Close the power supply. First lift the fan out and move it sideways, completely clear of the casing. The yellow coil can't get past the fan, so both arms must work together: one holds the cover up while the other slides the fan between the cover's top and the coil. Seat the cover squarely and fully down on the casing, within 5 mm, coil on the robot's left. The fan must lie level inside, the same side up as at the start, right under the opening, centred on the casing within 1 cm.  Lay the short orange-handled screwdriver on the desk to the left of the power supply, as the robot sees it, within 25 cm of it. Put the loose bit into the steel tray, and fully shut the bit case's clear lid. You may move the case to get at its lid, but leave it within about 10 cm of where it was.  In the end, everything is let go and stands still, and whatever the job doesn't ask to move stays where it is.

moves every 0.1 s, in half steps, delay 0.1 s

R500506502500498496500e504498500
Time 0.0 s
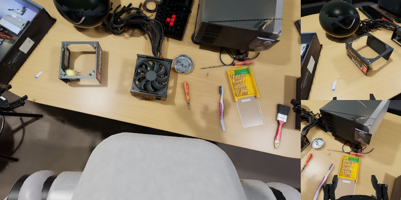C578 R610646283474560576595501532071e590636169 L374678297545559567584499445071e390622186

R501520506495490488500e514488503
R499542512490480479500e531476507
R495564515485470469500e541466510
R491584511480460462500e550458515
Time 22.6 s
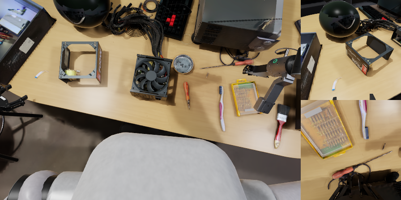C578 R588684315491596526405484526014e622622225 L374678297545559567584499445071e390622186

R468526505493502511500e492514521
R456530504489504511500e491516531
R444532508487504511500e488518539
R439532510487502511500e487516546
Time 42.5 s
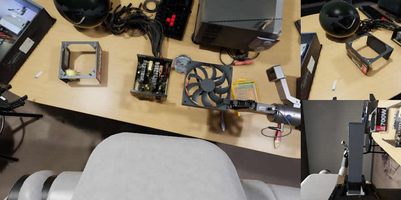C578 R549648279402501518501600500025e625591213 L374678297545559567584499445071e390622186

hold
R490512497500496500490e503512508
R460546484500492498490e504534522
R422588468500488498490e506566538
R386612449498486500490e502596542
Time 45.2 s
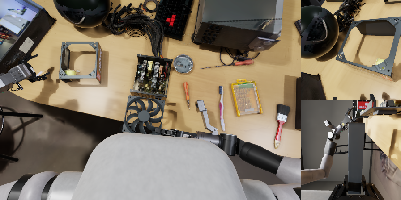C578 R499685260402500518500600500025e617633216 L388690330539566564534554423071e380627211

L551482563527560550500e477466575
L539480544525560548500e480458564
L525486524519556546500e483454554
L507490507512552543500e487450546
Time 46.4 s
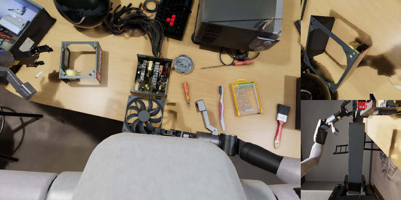C578 R499685260402500518500600500025e617633216 L392686334538582542429555457071e373606233

L496500500
L496502500
L496502498
L496502498
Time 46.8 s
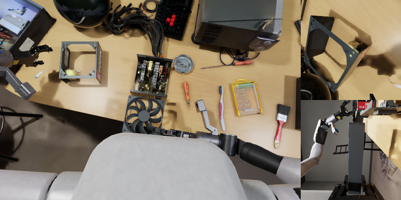C578 R499685260402500518500600500025e617633216 L392686335538582542428555458071e373606233

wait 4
L500502500e500500500
L504502500500502500500e500502502
L508502503502506500500e500504504
L513502505504508500500e501504506
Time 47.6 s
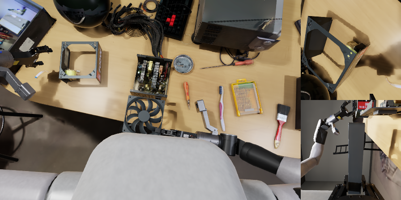C578 R499685260402500518500600500025e617633216 L392687334538583541427554459071e373606233

L517502504506510499500e501504508
L521502504506514497500e501506510
L524504504504518498500e502506516
L525502506504518500500e502504518
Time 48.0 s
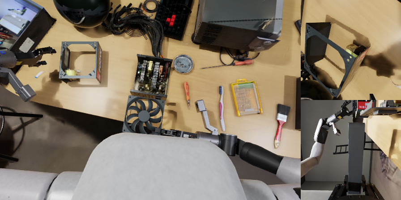C578 R499685260402500518500600500025e617633216 L395688334542581540424556467071e373607235

L527498505504518500500e502502518
L526498501504520500500e504500520
L524496502502522500500e504498520
L522496500502522502500e504496522
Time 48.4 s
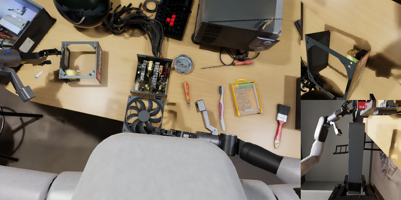C578 R499685260402500518500600500025e617633216 L400689334547581535419556480071e374607238

L518492500502520502500e504492520
L514492495498520502500e504490520
L508492495498518504500e504490520
L504490496498516504500e504488516
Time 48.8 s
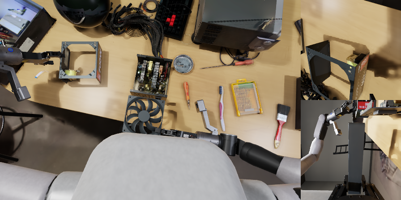C578 R499685260402500518500600500025e617633216 L402689332550582527416554492071e374606242

L501490494498514504500e501486514
L500490496498512504500e501488512
L498490496498510502500e501490510
L498492496498506502500e501492508
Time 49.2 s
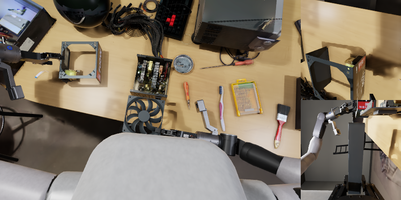C578 R499685260402500518500600500025e617633216 L402687330549585520414551499071e375603245

L498494498e500494504
Le500498502
hold
hold
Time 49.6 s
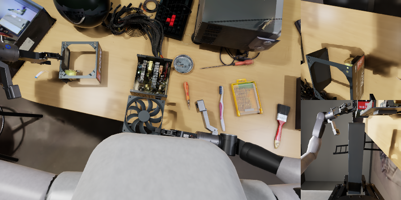C578 R499685260402500518500600500025e617633216 L401686330549585519413550500071e375602246

hold
hold
L508508501500500498472
L512516503500500498472
L513516505500500500484
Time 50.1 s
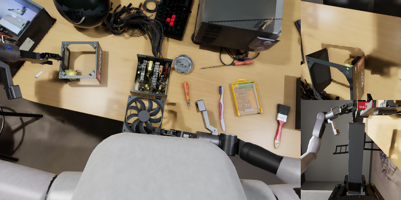C578 R499685260402500518500600500025e617633216 L402688330549585519413550501052e375603246

L508508503
L508506503500498498483
L510508503500498496483
L512508503500500496490
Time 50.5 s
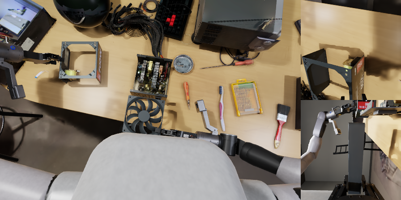C578 R499685260402500518500600500025e617633216 L403690330548586519413549500032e375603247

L508504503
L508504503500498498490
L508508503500498498490
L510508503502500498494
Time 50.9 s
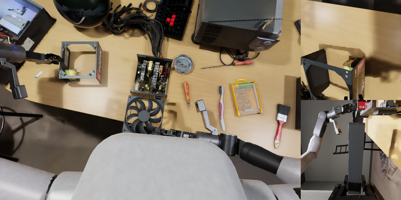C578 R499685260402500518500600500025e617633216 L404691331548586518413549500020e376603248

L508504501502500498482
L506500499500498498483e500492504
L504498500500498498489e500490504
L502498500500500498489
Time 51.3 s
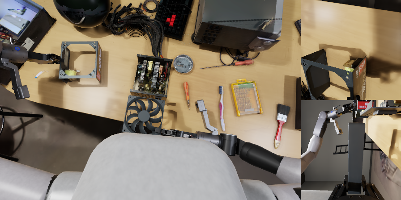C578 R499685260402500518500600500025e617633216 L405692331548585519413549501011e376603248

L502500500500500498489
L502500502
hold
hold
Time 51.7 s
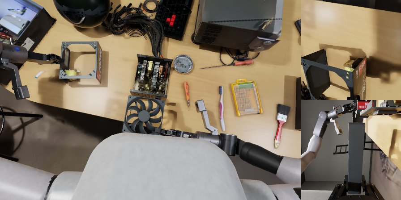C578 R499685260402500518500600500025e617633216 L405692331549585519413550501011e376603248

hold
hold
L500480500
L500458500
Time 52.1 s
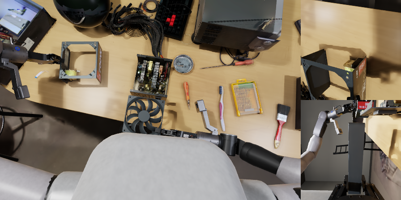C578 R499685260402500518500600500025e617633216 L405692330549585518413549501011e376602248

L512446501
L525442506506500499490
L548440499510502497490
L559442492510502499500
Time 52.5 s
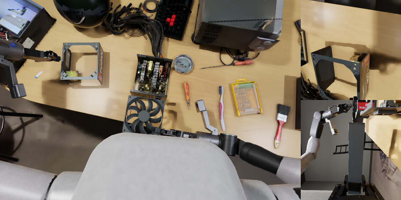C578 R499685260402500518500600500025e617633216 L408683330548585520413549501000e374601244

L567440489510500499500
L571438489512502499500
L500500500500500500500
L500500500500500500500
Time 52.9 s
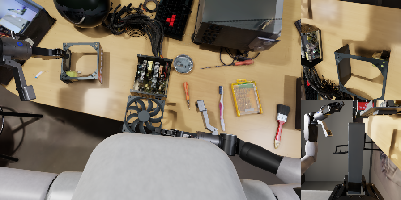C578 R499685260402500518500600500025e617633216 L419673328549583524413550504000e373599238

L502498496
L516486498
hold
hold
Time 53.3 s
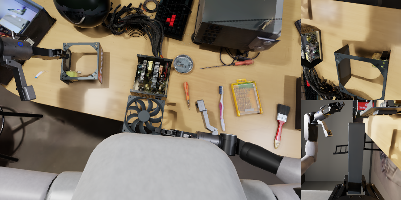C578 R499685260402500518500600500025e617633216 L420673328548584524413549504000e373599239

L476512502496502500514
L454528503490504499511
L438542502486504501523
L442542502484502502516
L450538503486502503510
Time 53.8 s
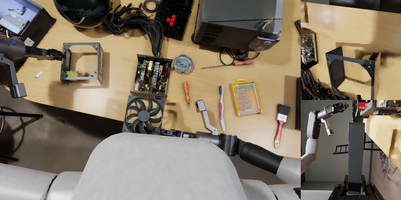C578 R499685260402500518500600500025e617633216 L411678329551585517414551503020e374600243

L466526501492502503500
L476524500494502503506
L476526498492502503506
L478524498492502503500
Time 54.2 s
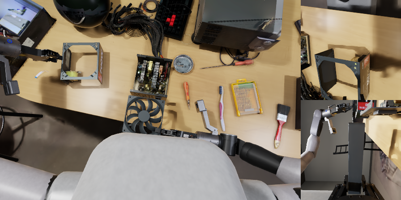C578 R499685260402500518500600500025e617633216 L405683329550586512414551501030e376601249

L484516498e506490519
L494516499e505488514
L502510504
L504510502
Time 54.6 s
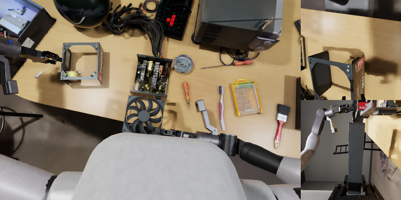C578 R499685260402500518500600500025e617633216 L403687329549586509413550501032e377600252

L504510500
L504512500
L506510499
L504510500
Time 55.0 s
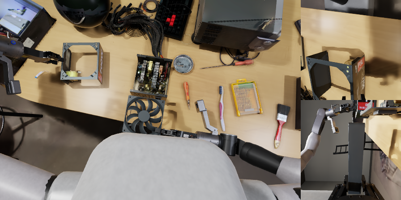C578 R499685260402500518500600500025e617633216 L404688330549586509413550501032e377600253

L502508500e503488510
L502504500e503488508
hold
hold
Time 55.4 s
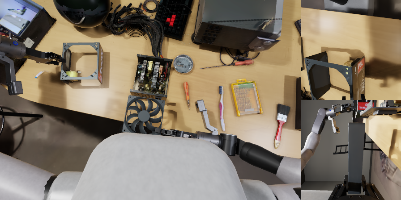C578 R499685260402500518500600500025e617633216 L405690329549587509413549501032e378599254

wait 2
L504504498500500498491
L506508497500500498491
L506510497498500498495
L506510497
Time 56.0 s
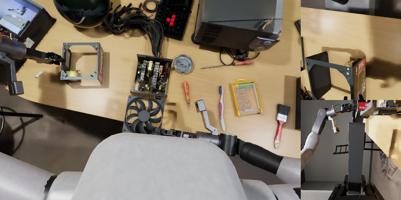C578 R499685260402500518500600500025e617633216 L405690329550586509414550501024e378599255

L506508499500500500493
L504510500500500500493
L506510499e505490510
L504506500500500500482e503488510
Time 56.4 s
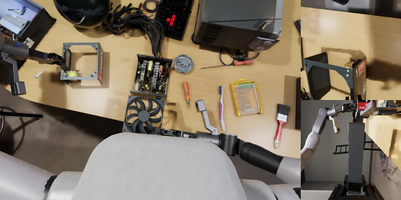C578 R499685260402500518500600500025e617633216 L406692329550586509414551500017e378599255

L500500500500500502483
L502498502500500500488
L502498500500500498488
L502498500500500498488
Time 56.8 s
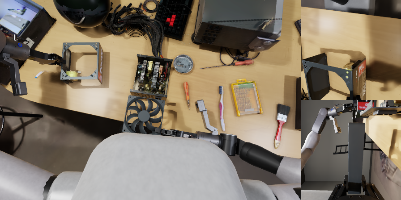C578 R499685260402500518500600500025e617633216 L406693329550586508413550500013e379598256

hold
hold
hold
hold
hold
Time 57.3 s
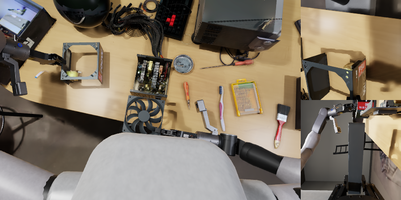C578 R499685260402500518500600500025e617633216 L407693329550586508414551500013e379598256

hold
L500500500500500500514
L500500500500500500507
hold
hold
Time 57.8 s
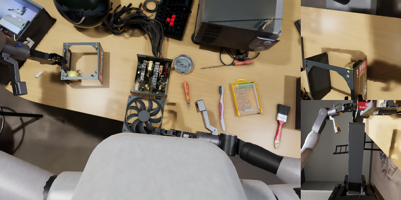C578 R499685260402500518500600500025e617633216 L407692329551586509414551500020e379598256

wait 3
L498500500
L498498500
L498498500
hold
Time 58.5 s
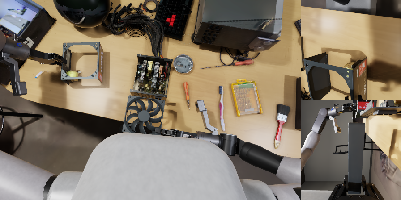C578 R499685260402500518500600500025e617633216 L407692329551586509414551500019e379598256

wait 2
L498500498500500500481
L498500498500500500481
L500500500500500500490
L500500500500500500490
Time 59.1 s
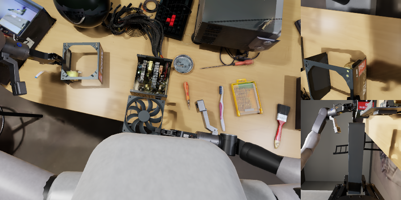C578 R499685260402500518500600500025e617633216 L406692329551586508414551500011e379598256

L500500500500500500490
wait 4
L500496500
L500494500
L500488500
L504484502
L504478504
L507472505
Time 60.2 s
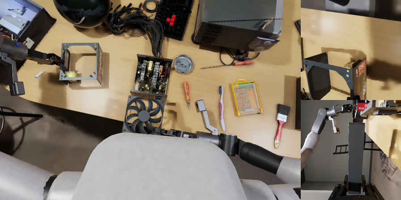C578 R499685260402500518500600500025e617633216 L406691328550586508413550499011e378597256

L507478507
L507488507e502488502
L506494503e502490504
L511492505
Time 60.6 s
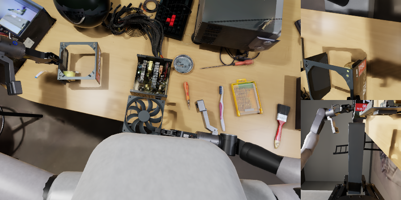C578 R499685260402500518500600500025e617633216 L405689328549587508413549499011e378596255

L513490509
L513490507
L509494505
L504496504
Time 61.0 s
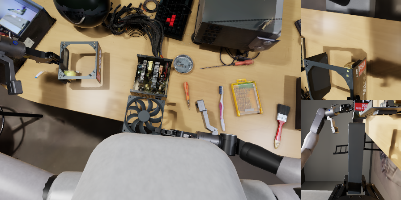C578 R499685260402500518500600500025e617633216 L406688329550586508413550500011e378596255

L502498502
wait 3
L520488496500496500490
L539476492500490500490
L549468489500490498490
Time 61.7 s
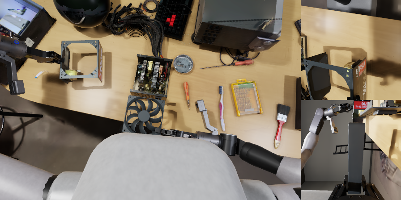C578 R499685260402500518500600500025e617633216 L409687329550586510413550497011e377596253

L547466489500492498490
L545464489502492498490
L545462491502492500490
L544458494502494500490
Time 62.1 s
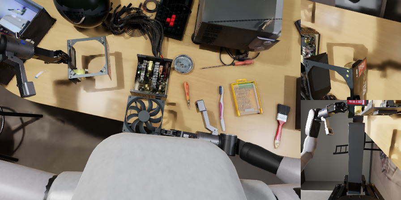C578 R499685260402500518500600500025e617633216 L418680327550586513414551490011e375595247

L544456494502496500490
L540456494
L542454494500496500490
L540456496
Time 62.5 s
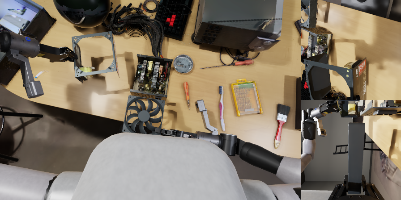C578 R499685260402500518500600500025e617633216 L427671325549586515415551487011e374595243

L538458494502498500490
L520476496
L506490499
hold
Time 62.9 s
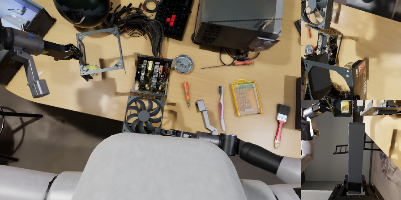C578 R499685260402500518500600500025e617633216 L434665324549586516415551486011e374594242

hold
hold
L514500503500502502490e503496512
L563500506500514504490e512484541
L624504497500528504490e526474580
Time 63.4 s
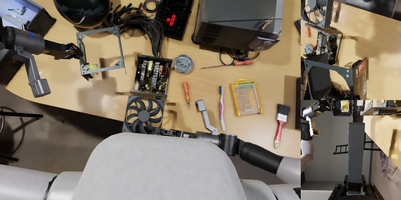C578 R499685260402500518500600500025e617633216 L436665325548586516415550487011e375593245

L673510480500538502490e541476602
L689516457498542500490e551484607
L669518445496538496490e552496593
L612514452498526496490e536502561
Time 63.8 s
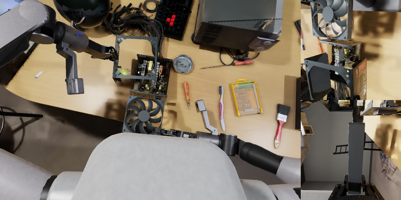C578 R499685260402500518500600500025e617633216 L469666321550586504414550508011e382589262

L544508477498510498490e516502522
L508504495
hold
hold
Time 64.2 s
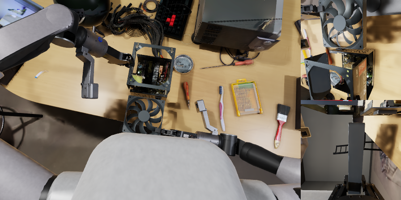C578 R499685260402500518500600500025e617633216 L479667317552586499415551514011e386589268

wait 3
L504498500502502504490
L510498497503502506490
L512500497501502506490
L510504495501502508490
L504510498
